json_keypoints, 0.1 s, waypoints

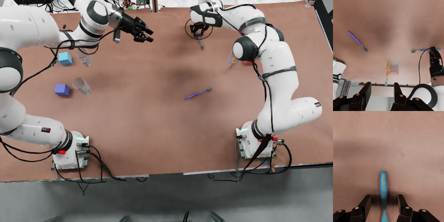R 735 -287 13, 0 -1 -100, 16 -99 1, 51. L 468 35 324, -3 -78 -63, 100 -1 -3, 42. Camera -206 -13 1103, 32 -1 -95, -6 -100 0
{"right": {"points": [734.8, -285.8, 133.0, 728.9, -252.2, 12.7, 740.3, -321.9, 13.4]}, "left": {"points": [471.9, 127.7, 399.1, 499.6, 34.1, 322.6, 437.3, 34.9, 324.5]}}

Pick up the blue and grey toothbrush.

{"right": {"points": [735.3, -285.9, 132.7, 733.4, -271.3, 12.7, 737.9, -300.3, 12.7]}, "left": {"points": [461.0, 114.3, 398.9, 489.3, 21.2, 322.0, 427.7, 28.5, 315.8]}}
